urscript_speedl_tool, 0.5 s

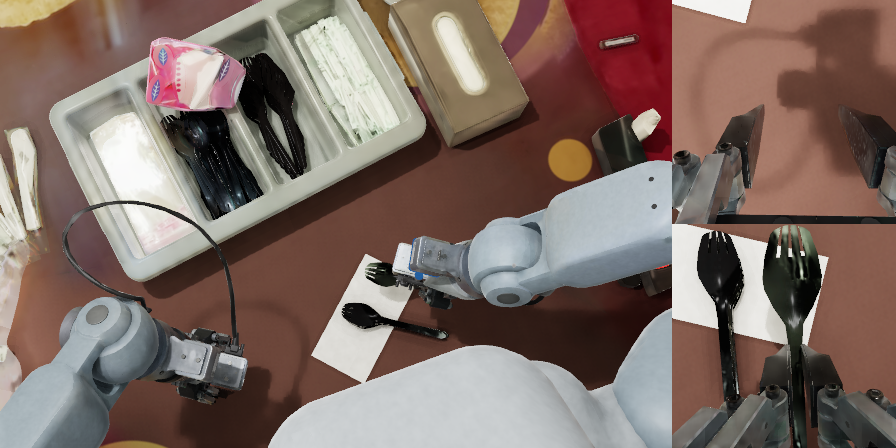R 119 1372 203, -28 96 7, 20 -1 98, 8. L -145 1336 66, 36 93 -8, -22 0 -98, 48. Camera 1449, 0 98 21, 100 0 0

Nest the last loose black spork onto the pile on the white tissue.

speedl(in_tool([0.000, -0.003, 0.000, 0.01, -0.01, 0.01]), a=5) # right
rq_move(255) # right
speedl(in_tool([0.000, 0.000, 0.000, 0.00, 0.00, 0.00]), a=5) # left
rq_move(130) # left
